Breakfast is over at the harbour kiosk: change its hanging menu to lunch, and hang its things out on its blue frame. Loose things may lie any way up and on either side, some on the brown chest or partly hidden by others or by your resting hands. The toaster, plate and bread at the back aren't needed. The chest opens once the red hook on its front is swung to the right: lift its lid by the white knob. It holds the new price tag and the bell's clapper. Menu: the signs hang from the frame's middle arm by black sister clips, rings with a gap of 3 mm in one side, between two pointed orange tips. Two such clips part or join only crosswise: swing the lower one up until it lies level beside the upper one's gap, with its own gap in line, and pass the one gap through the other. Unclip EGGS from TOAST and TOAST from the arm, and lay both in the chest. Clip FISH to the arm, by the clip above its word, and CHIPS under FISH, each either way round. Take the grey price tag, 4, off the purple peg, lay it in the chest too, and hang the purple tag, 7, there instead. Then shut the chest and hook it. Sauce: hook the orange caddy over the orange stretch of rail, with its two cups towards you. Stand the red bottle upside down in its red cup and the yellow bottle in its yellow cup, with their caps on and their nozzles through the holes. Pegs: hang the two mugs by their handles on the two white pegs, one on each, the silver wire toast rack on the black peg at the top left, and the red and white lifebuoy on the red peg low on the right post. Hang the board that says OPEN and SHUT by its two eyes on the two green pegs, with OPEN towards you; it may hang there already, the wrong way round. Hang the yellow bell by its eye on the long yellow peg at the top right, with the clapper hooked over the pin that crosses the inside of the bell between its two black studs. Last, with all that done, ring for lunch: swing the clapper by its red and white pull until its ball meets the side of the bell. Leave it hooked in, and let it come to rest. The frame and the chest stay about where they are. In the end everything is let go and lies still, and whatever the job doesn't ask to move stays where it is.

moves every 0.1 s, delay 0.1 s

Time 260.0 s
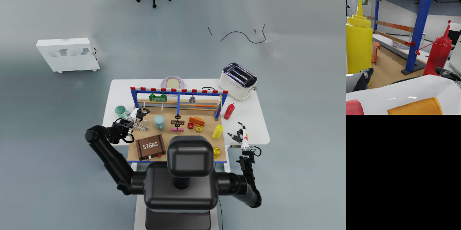C559 R606799399429496571570482569095e605775283 L459768414590504543463558573029e414694338

L491506496506510514500
L490507496507510514500
L490508496507510514500e499501500
L490508496506509515500e498502500
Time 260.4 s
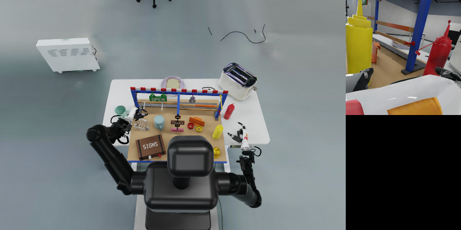C559 R606799399429496571570482569095e605775283 L456771412594518531465545582029e415693338

L489509497506509514500
L489509497507510514500
L490510496507510514500
L490511496506510514500
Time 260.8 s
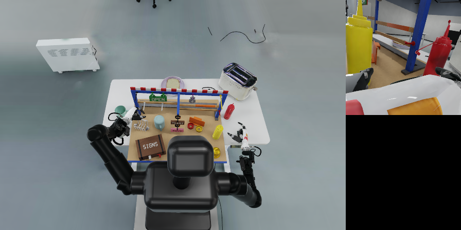C559 R606799399429496571570482569095e605775283 L451775410591537518471527592029e416694339

L490512496506510514500
L490512497507510514500e495507501
L490513496507510514500e493508500
L489512498507509513500
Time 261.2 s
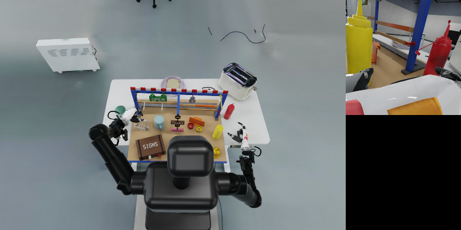C559 R606799399429496571570482569095e605775283 L447780408583555509481513597029e417695341

L490514497507510514500
L490514497507511514500
L490515496506511514500e494510501
L490516496507510514500e489511498
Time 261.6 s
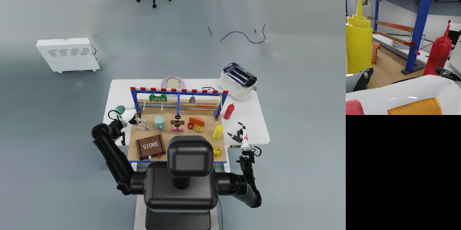C559 R606799399429496571570482569095e605775283 L444786406570571501497501600029e416699342

L489514499508509512500
L490515498507510512500
L490515499507509512500
L491514499506507511500
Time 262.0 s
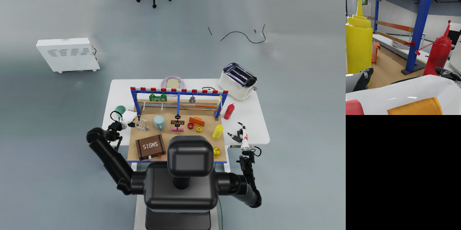C559 R606799399429496571570482569095e605775283 L439793405555584499514492599029e409704339

L494509500505505507500
L496507500504504505500e490510494
L496507500503504505500
L496507499503503504500
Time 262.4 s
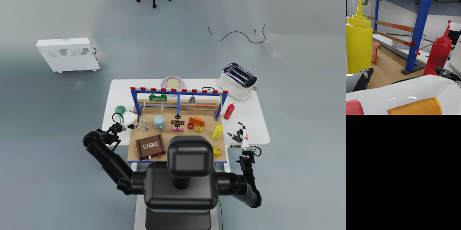C559 R606799399429496571570482569095e605775283 L437796405546589500521488597029e405708337

L497506500503504504500
L497506500503503504500
L497505500503503505500
L497505499502503504500
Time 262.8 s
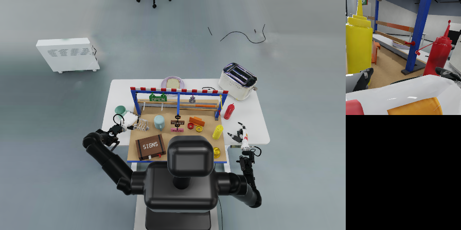C559 R606799399429496571570482569095e605775283 L436799404539592502528486595029e404711336

L499502500e494506496
Le495504496
hold
hold
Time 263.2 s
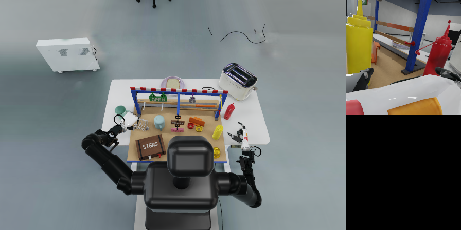C559 R606799399429496571570482569095e605775283 L435800404537593502530486594029e403713336

hold
L502506500
L505511501
L504509500
L504507500e493513495
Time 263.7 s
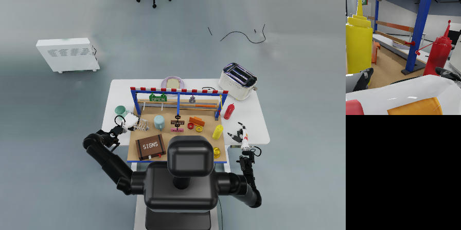C559 R606799399429496571570482569095e605775283 L436803404537593502530486594029e403715336

L504508501e491515493
L502508501
L501506500
L503506500
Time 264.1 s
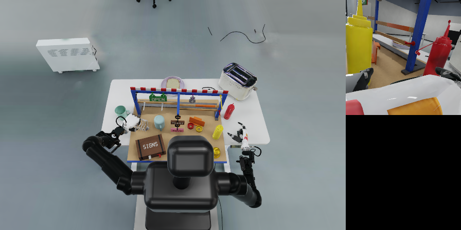C559 R606799399429496571570482569095e605775283 L437805404537593502530486594029e401719335

L504506500e495512495
L504507500e493514493
L500505501
L500502500
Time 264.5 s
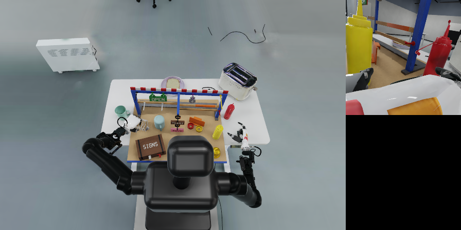C559 R606799399429496571570482569095e605775283 L439808404537593502530486594029e400722334

hold
hold
hold
L501500500500501500473
L501500500500501500473
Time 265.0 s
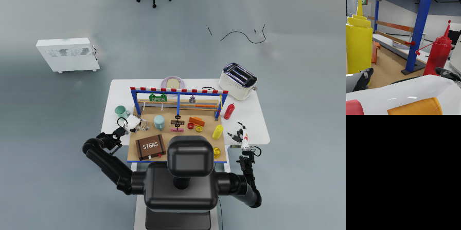C559 R606799399429496571570482569095e605775283 L438808404537593502530486594006e400723334

hold
hold
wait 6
L500491500
L500482500
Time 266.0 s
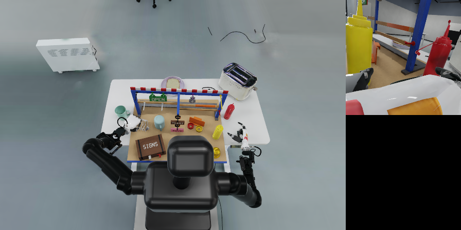C559 R606799399429496571570482569095e605775283 L439807404537593501531487594001e400722333

L500479501
L500483500e491496487
L500491500e492501490
L499497500
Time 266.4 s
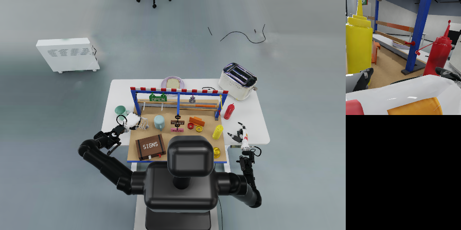C559 R606799399429496571570482569095e605775283 L439800405537593502531486594001e397719330

hold
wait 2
L501486499502497500500
L502472498505495499500
L504458498508494498500
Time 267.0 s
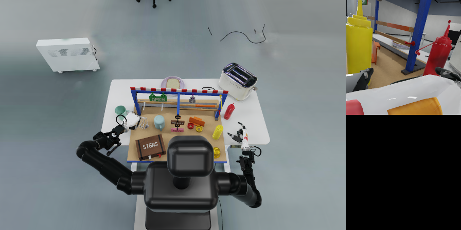C559 R606799399429496571570482569095e605775283 L439797404537593504528484595001e396717327

L505453497509492498500
L506448498510492498500e488489472
L506448497510492498500e489492473
L505449497510491498500
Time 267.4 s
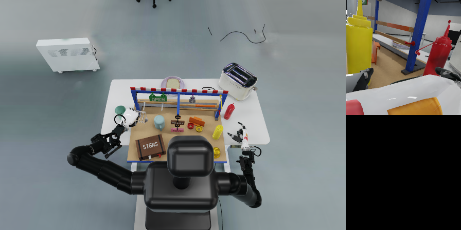C559 R606799399429496571570482569095e605775283 L440778403537590521517471594001e392712318

L505449497509492498500
L505452497509493498500
L505457497508493498500
L504466498506495499500
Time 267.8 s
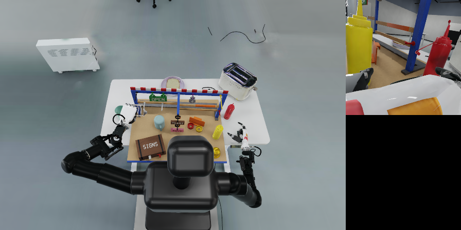C559 R606799399429496571570482569095e605775283 L442757402536585538503459591001e390708310

L504472499506496499500
L502485499503498499500
L501495499
hold
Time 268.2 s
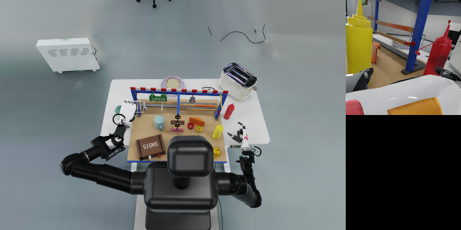C559 R606799399429496571570482569095e605775283 L443750401535583543500454589001e390707308

hold
hold
L499499508
L499499514500499501500
L501499516
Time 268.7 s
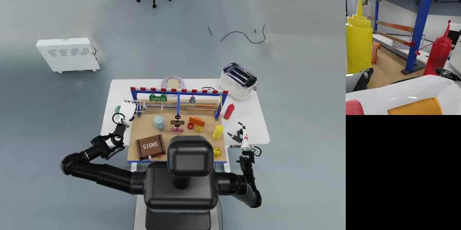C559 R606799399429496571570482569095e605775283 L442749403535583543500455589001e390707309

L502499517
L501500517
L501499516
L501499510
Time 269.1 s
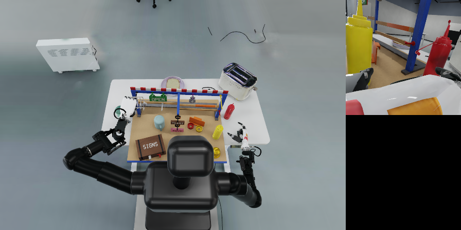C559 R606799399429496571570482569095e605775283 L442749410534584543500455589001e391707315

L502499508
L502500509
L502499510
L501499507
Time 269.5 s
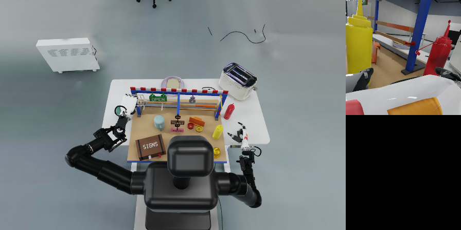C559 R606799399429496571570482569095e605775283 L443749414534584543500455589001e393707318

L501502504
L501505502
L500508502e499508503
L499509502e499508503
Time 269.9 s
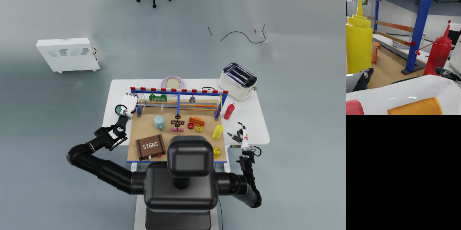C559 R606799399429496571570482569095e605775283 L443750416534583543500454589001e393708319

L500506501
L500502500
hold
hold
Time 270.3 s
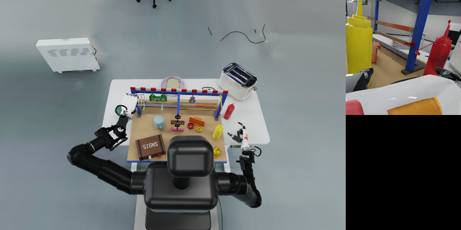C559 R606799399429496571570482569095e605775283 L443751416534583543500454589001e393710320

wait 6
L500501500500500500527
L500501500500500500527
L500500500500500500515
L501499500500500500505
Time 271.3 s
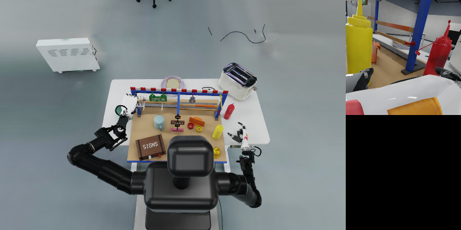C559 R606799399429496571570482569095e605775283 L443752416534584543500454589020e393710320

L501499500
L501499501
hold
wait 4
L495489494500500500540
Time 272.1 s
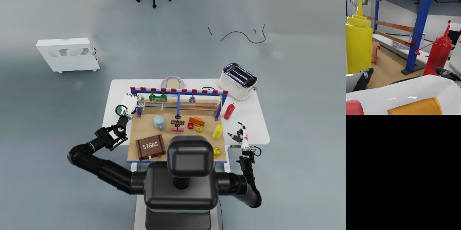C559 R606799399429496571570482569095e605775283 L443752416534584543500454589021e393709319

L491479489500500500540
L503484485500503501540
L517496482499505503533
L526507480498507503519
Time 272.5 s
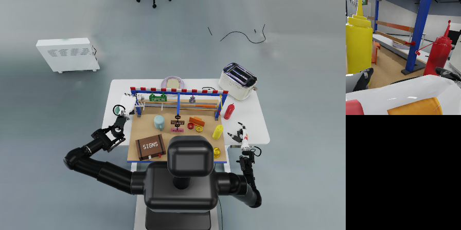C559 R606799399429496571570482569095e605775283 L444747410534585540504456590084e392708315

L528511482498508503507
L529514482496508504500
L527517481495507504500
L527517481496507503500
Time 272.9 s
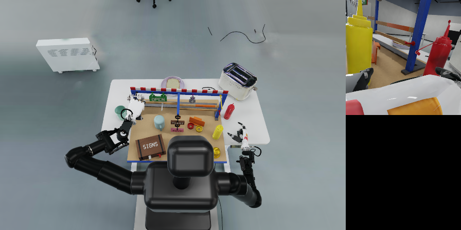C559 R606799399429496571570482569095e605775283 L454751404534588534514460590088e392708317

L526518481496508503500e503508510
L522524485494506502500e503512512
L518530490492504500500
L516531492492504499500
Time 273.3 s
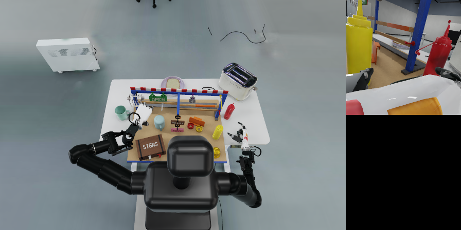C559 R606799399429496571570482569095e605775283 L464760398533591525523467591088e394711322

L509532502491502498500
L505534510491501497500
L502534514491500496500
L501533517490500496500
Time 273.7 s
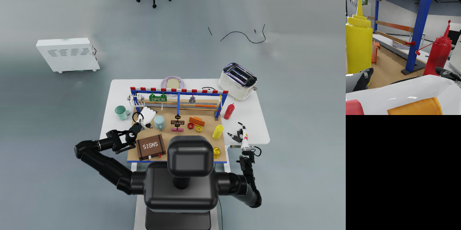C559 R606799399429496571570482569095e605775283 L468773399537592512525477594089e397715329

L500530521490501496500
L500529522491501496500e509520513
L499517513495500498500e505515507
L500514512495499498500
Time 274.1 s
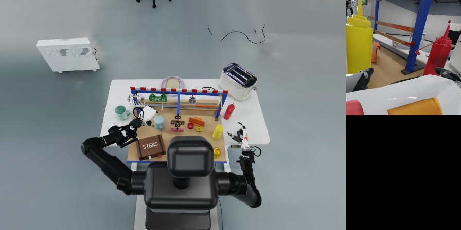C559 R606799399429496571570482569095e605775283 L469784407543590500525488596089e401721334

L502515515494500497500
L500516515495501497500
L500513512496501498500
L500508508497500499500
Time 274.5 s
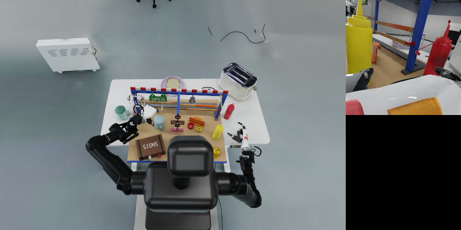C559 R606799399429496571570482569095e605775283 L469791413546588492526495596089e404725338

L501506507498500499500
L500506507498500499500
L500506506497500499500
L500505505
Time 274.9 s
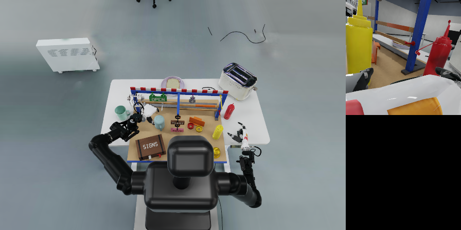C559 R606799399429496571570482569095e605775283 L469793416548587489526498597089e406727340

L501505505498501499500
L501505505
L500505505498500499500
L500503502
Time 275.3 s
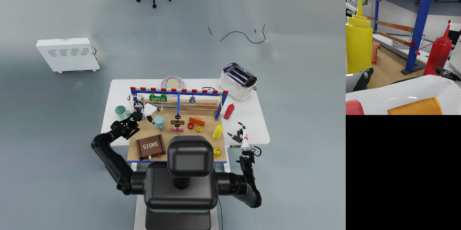C559 R606799399429496571570482569095e605775283 L469795418549586487527500596089e408728342

hold
hold
hold
L504506498
L506512497
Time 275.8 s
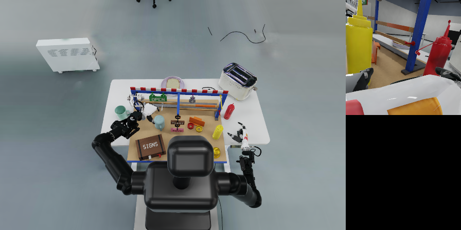C559 R606799399429496571570482569095e605775283 L470795418549586486526501596089e409729342

L505509498
L503508499
L503508499
L504509498
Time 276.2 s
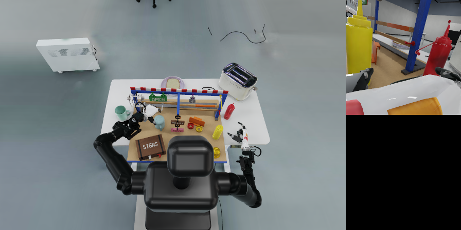C559 R606799399429496571570482569095e605775283 L472799417549586486527501596089e410731343

L502507499
L502506499
L502507498
L503508498
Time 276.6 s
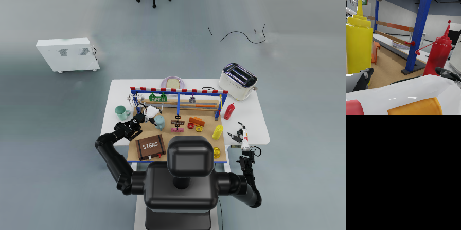C559 R606799399429496571570482569095e605775283 L473801417549586486526501596089e411732344

L503506499
L501503499
hold
hold
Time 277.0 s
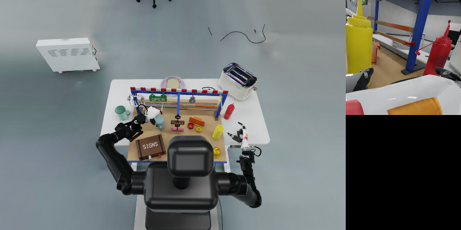C559 R606799399429496571570482569095e605775283 L474803416549586486526501596089e412733344

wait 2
L499501500500500500460
L500501500500500500460
L500500500500500500460
L500500500500500500460
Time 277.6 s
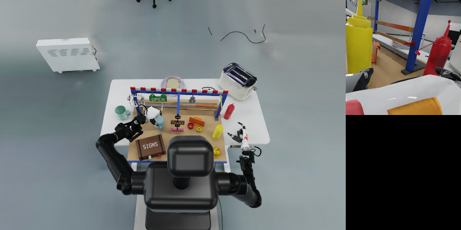C559 R606799399429496571570482569095e605775283 L474803416549586486526500596072e411733344

L500501500500500500460
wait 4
L500491500
L500482500
L501478501
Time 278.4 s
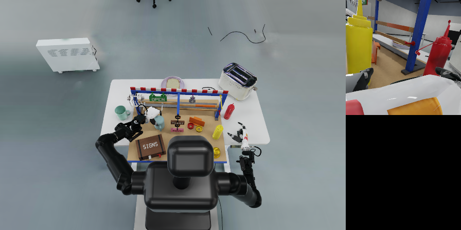C559 R606799399429496571570482569095e605775283 L474802416549586485527501596073e411732344

L501480502
L501488502
L501494502
L501497501
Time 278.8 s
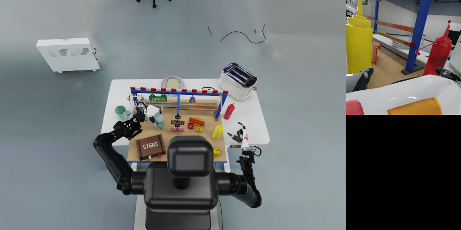C559 R606799399429496571570482569095e605775283 L474796416549586486527501596073e410729343

L501497501
L501497501
L501497501
L501497501
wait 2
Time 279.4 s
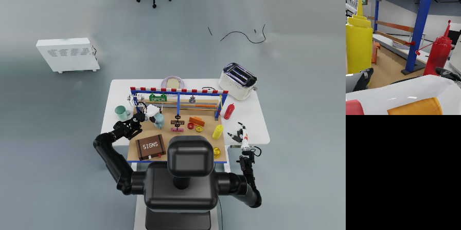C559 R606799399429496571570482569095e605775283 L474796416549586486527501596073e409729343

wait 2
L501493492497497496490
L501485484494494492490
L500480479492493489490
L500478476491492487490
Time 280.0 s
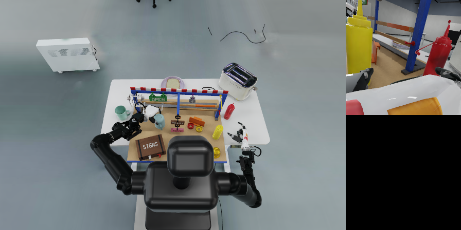C559 R606799399429496571570482569095e605775283 L474791412557581484521504598073e406727340

L499478476490491487490
L498478477490491487490
L497480479490491487490
L497481480490491487490
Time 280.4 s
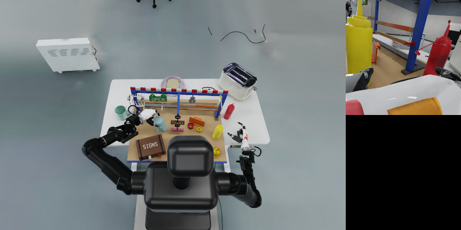C559 R606799399429496571570482569095e605775283 L474781402576563482508518598073e399724332

L496483482490491487490
L495484484490491487490
L494487487490490488490
L495489489490490488490
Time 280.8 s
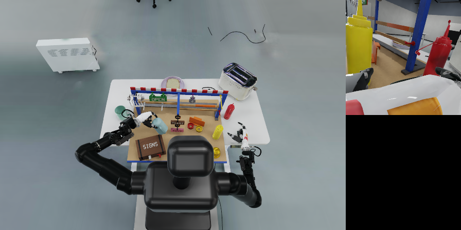C559 R606799399429496571570482569095e605775283 L473775395587546485500530595073e394722325

L495491492490491488490
L494493494490491488490
L494496497490490487490
L495499498489490487490
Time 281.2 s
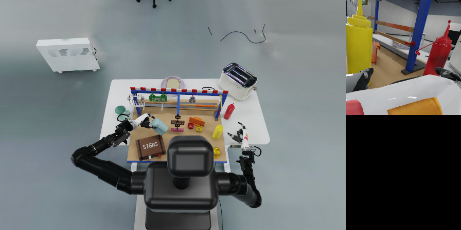C559 R606799399429496571570482569095e605775283 L471771392596527493494545589073e392721320

L495502501489491488490
L495504504490491488490
L496507508489490488490
L497510510489490488490
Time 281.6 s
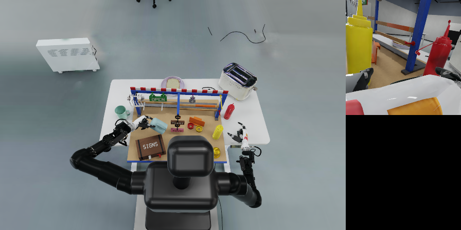C559 R606799399429496571570482569095e605775283 L469772393600505505493562578073e391723319

L498512513490490488490e502518504
L498515515490490488490e503520505
L499519517489489487490
L499521520489489488490
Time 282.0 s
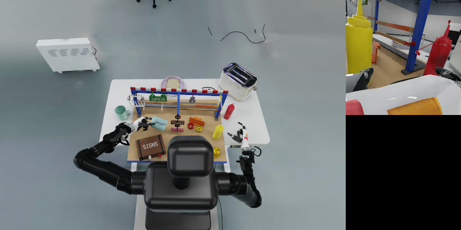C559 R606799399429496571570482569095e605775283 L468776398598491518494573568073e392729321

L500523523489490488490
L501523524491491488490
L501516515495494493490
L500513512496495495490
